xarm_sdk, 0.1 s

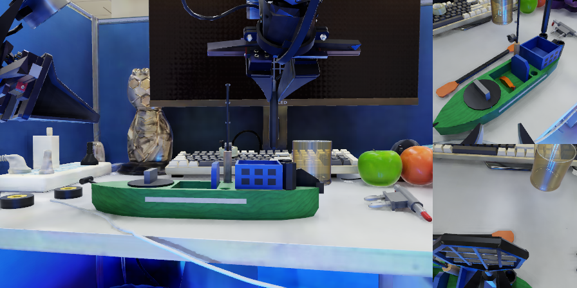R 403 -93 158, 80 -2 -60, -3 -100 0, 10. L 317 127 128, 64 -68 -34, -73 -69 1, 26. Camera -33 -16 111, 100 0 -4, 0 -100 0
right.set_servo_cartesian([403.2, -92.7, 157.8, -179.6, -53.4, -1.9])
right.set_gripper_position(98)
left.set_servo_cartesian([317.2, 126.5, 128.0, 177.9, -69.9, -44.5])
left.set_gripper_position(256)

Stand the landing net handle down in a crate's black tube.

right.set_servo_cartesian([406.4, -100.8, 156.5, -179.7, -53.5, -1.5])
right.set_gripper_position(0)
left.set_servo_cartesian([317.3, 126.6, 128.1, 178.0, -69.9, -44.6])
left.set_gripper_position(253)
